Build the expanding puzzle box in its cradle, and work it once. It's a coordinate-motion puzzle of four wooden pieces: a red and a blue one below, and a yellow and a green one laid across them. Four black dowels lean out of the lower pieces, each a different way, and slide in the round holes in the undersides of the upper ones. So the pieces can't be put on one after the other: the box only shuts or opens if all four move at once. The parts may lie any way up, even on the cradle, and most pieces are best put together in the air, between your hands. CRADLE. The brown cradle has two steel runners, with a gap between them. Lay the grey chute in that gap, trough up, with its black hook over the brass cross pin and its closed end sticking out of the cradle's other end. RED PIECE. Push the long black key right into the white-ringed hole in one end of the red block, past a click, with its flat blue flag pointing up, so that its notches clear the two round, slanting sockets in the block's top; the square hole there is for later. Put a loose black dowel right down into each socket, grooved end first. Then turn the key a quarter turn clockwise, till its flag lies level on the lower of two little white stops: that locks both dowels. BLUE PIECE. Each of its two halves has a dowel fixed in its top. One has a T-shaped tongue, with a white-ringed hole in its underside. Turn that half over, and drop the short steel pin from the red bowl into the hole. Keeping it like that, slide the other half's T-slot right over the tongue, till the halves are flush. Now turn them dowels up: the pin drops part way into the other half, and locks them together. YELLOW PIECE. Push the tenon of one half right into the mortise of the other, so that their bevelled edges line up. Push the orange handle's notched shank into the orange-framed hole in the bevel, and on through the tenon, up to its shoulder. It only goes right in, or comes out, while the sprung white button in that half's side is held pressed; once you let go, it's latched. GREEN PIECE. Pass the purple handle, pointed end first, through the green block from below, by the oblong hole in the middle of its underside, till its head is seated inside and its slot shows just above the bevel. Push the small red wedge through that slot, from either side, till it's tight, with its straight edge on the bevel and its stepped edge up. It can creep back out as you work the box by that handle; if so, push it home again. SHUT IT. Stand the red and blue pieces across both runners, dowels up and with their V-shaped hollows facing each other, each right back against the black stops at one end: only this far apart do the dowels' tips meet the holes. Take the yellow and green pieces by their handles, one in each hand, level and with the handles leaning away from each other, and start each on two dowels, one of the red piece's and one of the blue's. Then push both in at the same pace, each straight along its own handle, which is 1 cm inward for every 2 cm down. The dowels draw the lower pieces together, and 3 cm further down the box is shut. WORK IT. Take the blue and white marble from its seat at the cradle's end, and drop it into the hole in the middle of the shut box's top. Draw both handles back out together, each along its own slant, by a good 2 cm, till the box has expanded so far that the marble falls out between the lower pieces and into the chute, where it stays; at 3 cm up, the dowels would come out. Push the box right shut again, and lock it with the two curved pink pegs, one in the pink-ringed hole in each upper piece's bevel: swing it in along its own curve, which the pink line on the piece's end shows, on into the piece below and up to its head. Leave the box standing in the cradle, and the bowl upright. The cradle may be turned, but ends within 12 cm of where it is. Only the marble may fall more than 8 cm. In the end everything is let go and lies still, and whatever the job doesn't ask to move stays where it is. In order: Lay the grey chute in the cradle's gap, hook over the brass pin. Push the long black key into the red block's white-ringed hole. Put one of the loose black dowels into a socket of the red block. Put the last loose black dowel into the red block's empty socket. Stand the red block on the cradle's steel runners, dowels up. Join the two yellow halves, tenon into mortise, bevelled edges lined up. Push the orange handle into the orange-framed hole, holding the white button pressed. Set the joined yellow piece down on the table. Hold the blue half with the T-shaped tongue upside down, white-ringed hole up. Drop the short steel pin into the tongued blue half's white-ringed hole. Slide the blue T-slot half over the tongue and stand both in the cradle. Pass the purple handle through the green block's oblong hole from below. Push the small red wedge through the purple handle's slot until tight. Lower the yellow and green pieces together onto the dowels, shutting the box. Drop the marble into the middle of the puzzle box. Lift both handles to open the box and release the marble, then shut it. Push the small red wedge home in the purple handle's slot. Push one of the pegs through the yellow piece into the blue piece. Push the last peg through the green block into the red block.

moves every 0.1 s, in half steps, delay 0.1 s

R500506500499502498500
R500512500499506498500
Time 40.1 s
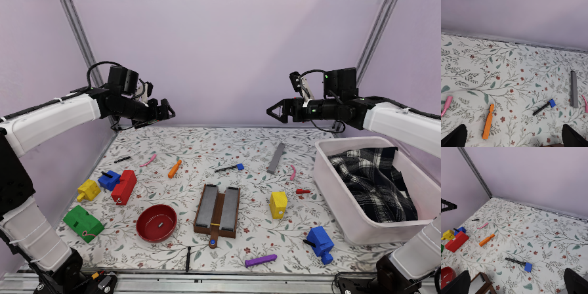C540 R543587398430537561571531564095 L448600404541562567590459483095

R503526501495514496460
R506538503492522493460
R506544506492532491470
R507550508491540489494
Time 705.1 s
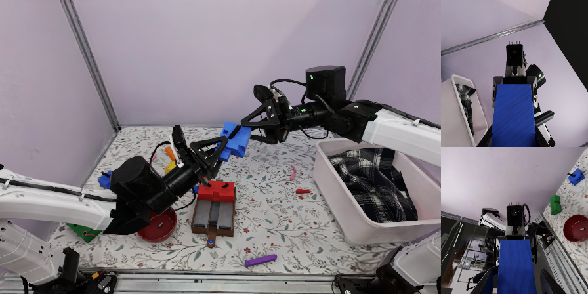C540 R512569348402513487506590542049 L503574338575465556490410458036

R524504494
R519506494
R523504496
R526502497
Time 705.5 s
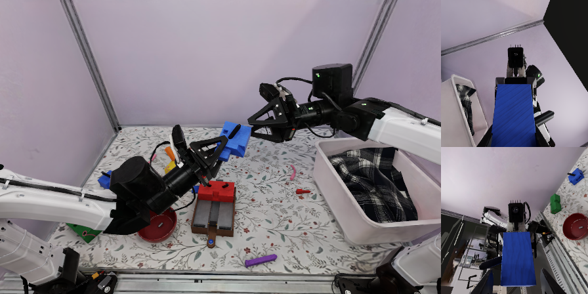C540 R515568348402513486506590542049 L503574338575465557490410458036

R520502495
R519504496
R518504495
R514504497
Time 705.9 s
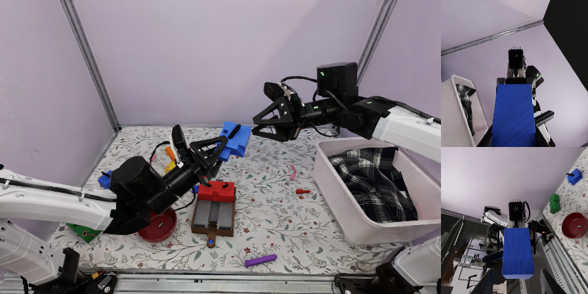C540 R518568349402513486506590543049 L503574338575465557490410458036

R511504496
R506502494
R506502494
R506502494
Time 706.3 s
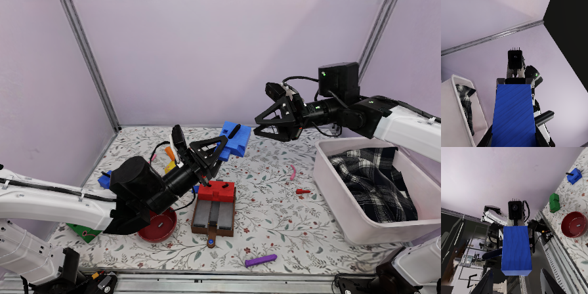C540 R518568349402513486506590542049 L503574338575465557490410458036

R504502495
R504502495
R505502497
R505502497
R504502495
R504502495
R504502495
R505502497
R505502497
R505502497
R503504498
R503504498
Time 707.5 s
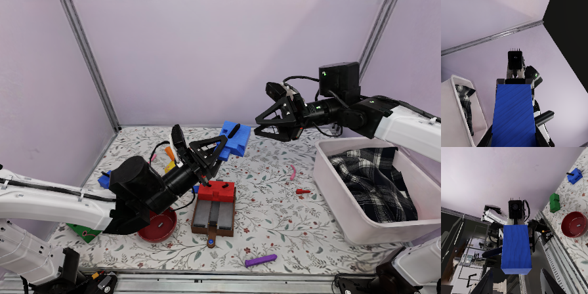C540 R519568348402513486506590543049 L502574338575465557489410458036

R503504498
R503504498
R503504498
R503504498
R502506499
R502506499
R500508500
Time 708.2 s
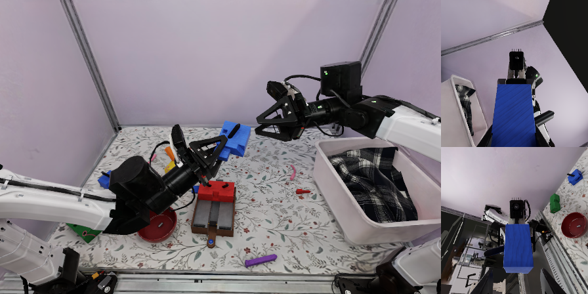C540 R519567348402513486505590544049 L502574338575465557489410458036

R500508500
R500508500 L502504499503500501490
R500508500 L503506498506502503490
R500508500 L509512495515504506490
R500508500 L513522490524506510490
R500508500 L522538486534510515490
R500508500 L529552486542514522490
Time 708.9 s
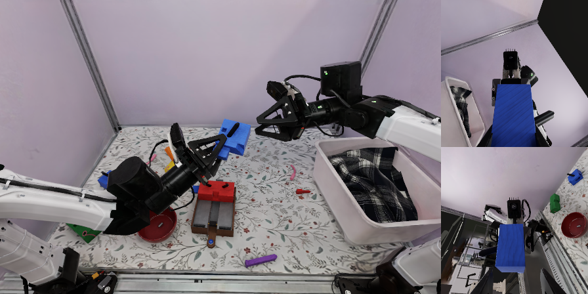C540 R519567348402513486505590544049 L502573337575461554488412453036

R500508500 L531556482550516525490
R500504500 L531552478555518524490
L530546472558520522490
L530546467560520521490
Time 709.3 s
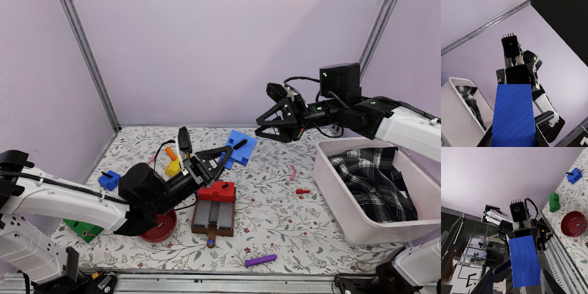C540 R519568348402513486506590543049 L505579336581460543492420440036

L528546468560520521490
L527548467560520521490
L525550467560518521490
L526552469560518521490
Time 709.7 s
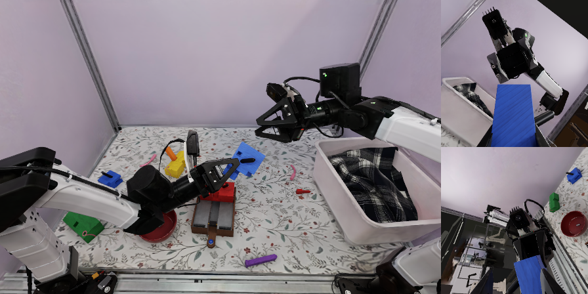C540 R519568348402513486506590543049 L509586333588459523493440421036

R503506498500500496500 L527552471560518521490
R506514494497500495500 L528552473560518521490
R514530488491500489540 L529546474559518520490
R519542480488500484540 L530540476560518517490
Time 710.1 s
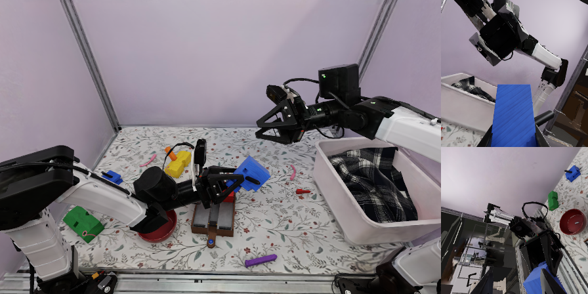C540 R520570347402515485507590542056 L512593330594465505490460409036

R527564474482498476531 L531538478557518516490
R532582466477496472507 L531544482554516518490
R528578473478498473500 L526544490542512518490
R531584469475496472500 L526546493539512520490
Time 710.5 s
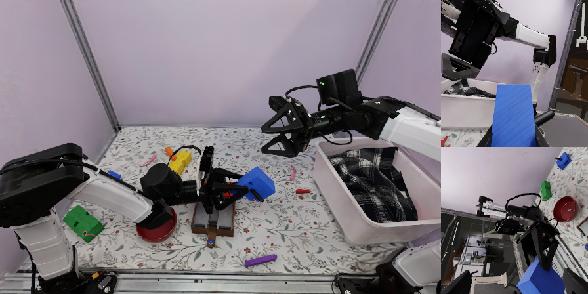C540 R523577344404523483515592536093 L515596326595471488483485403036

R532584466474496471500 L527550494539510520490
R532580466477496472500 L529548498536510519490
R533586465475498468500 L529552498536510519490
R535592464474498466500 L527558499537510521490
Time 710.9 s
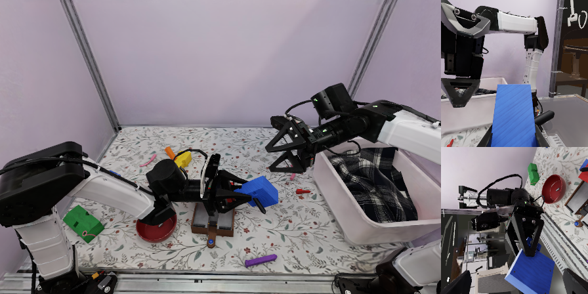C540 R527586340407530478524593528093 L516599324595478479479500402036

R535588469475498468500 L525556500531508519490
R533592465474496466500 L524566498531508519490
R529590466475496468500 L524572498526508518490
R523586467476496470500 L524574498523508517490
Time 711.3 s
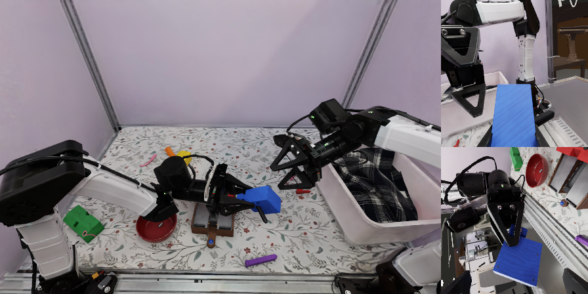C540 R532598334413540473537591518093 L519604323595488472474516405036

R516580471480496472500 L521570500518506515490
R510568476482498476500 L516560500513506511490
R503560477486498478500 L513550499511504508490
R500552479486496483500 L513544499508504507490
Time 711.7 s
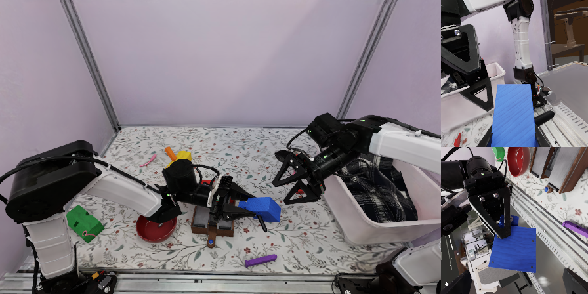C540 R535607330417547469546588511093 L520612323595496469471522407036

R496544484488498484500 L512538500506504506490
R491538489490500487500 L510532501505504504490
R490536490490500487500 L508532502
R489534492492500491500 L510530501
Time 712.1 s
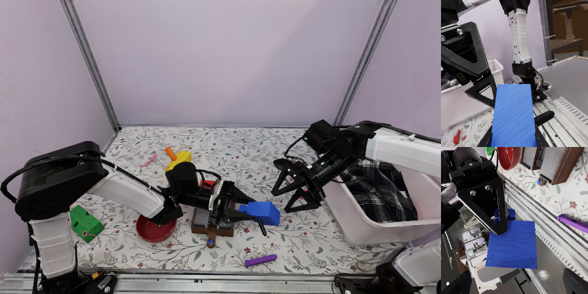C540 R535611327420549465550586509093 L521616323595498468470524408036

R489526497493500492500 L508524502
R487526498494502494500 L507518501
R485524497496502493500 L507514501
R487522498496500493500 L507512501
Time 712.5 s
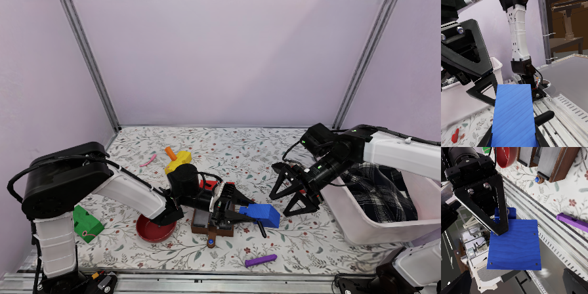C540 R534613326421550465550586508093 L521618323595499468469524408036

R489516501497500495500 L507514501
R493512504 L505514502
R495512503 L507514501
R495512503497502495500 L507514501
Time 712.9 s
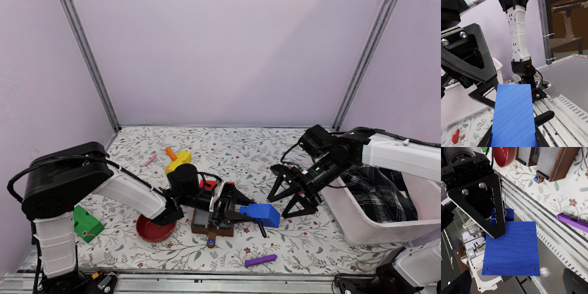C540 R533614325421550464551586508093 L521617323595498468469525408036

R495512503497502495500 L507514501
R495512503497502495500 L505514502
R497512502497500495500 L507514501
R496512500497500495500 L507512501
R496512500497500495500 L505508502
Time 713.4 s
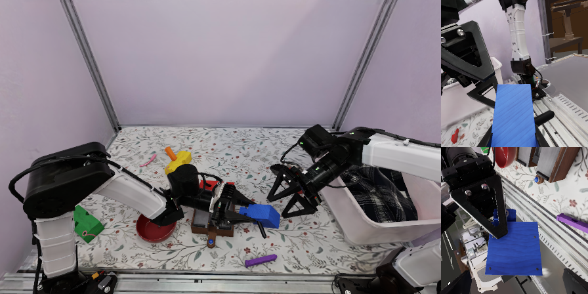C540 R533614325421550465551586507093 L521618323595499468469525408036

R496512500497500495500 L506508503
R496512500497500495500 L505508502
R496512500497500495500 L507508501
R496512500497500495500 L507508501
R497510502 L505506502
R497506504 L505506502
